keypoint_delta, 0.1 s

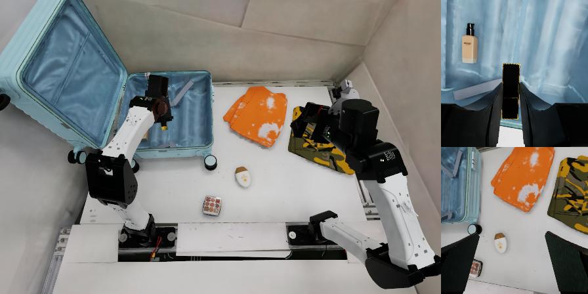R 256 593 425, -20 47 86, 95 30 6, 95. L -236 755 585, -15 77 62, 98 4 19, 22. Camera 941, -1 86 51, 100 1 0

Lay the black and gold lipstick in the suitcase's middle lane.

R500500500496499500504501500 L484578537520482514549486529
